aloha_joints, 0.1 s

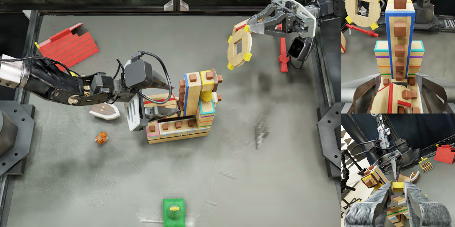R joints -69 0 46 89 85 77, 196 -166 235, -30 95 -4, 82 24 -52, 16. L joints 3 -3 45 -16 -17 15, 54 11 154, 14 -89 -44, -99 -16 0, 52. Camera -267 12 839, 38 0 -92, 1 -100 0
[0.055, -0.044, 0.793, -0.279, -0.290, 0.266, 0.95, -1.212, -0.007, 0.797, 1.558, 1.491, 1.339, 0.29]

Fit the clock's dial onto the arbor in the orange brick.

[0.055, -0.015, 0.774, -0.260, -0.302, 0.248, 0.95, -1.215, -0.024, 0.819, 1.513, 1.468, 1.404, 0.00]
